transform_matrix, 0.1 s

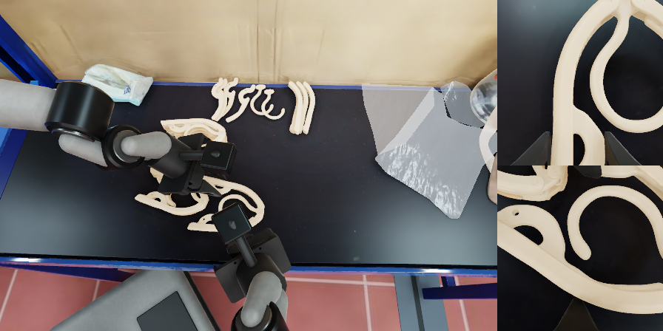R 389 18 32, 6 70 -71, 100 -8 0, 0. L 411 116 47, 40 -42 -81, -74 -68 -1, 28. Camera 365 -80 550, 21 36 -91, 83 -56 -3
right matrix: 0.059 0.997 0.058 0.389 0.706 -0.082 0.704 0.018 0.706 -0.001 -0.708 0.032; gripper: 0.000
left matrix: 0.545 -0.738 0.399 0.411 -0.603 -0.675 -0.424 0.116 0.582 -0.010 -0.813 0.047; gripper: 0.028

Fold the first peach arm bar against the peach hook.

right matrix: 0.061 0.996 0.071 0.389 0.699 -0.093 0.709 0.026 0.712 0.007 -0.702 0.033
left matrix: 0.542 -0.737 0.403 0.411 -0.603 -0.676 -0.425 0.116 0.585 -0.013 -0.811 0.047; gripper: 0.000
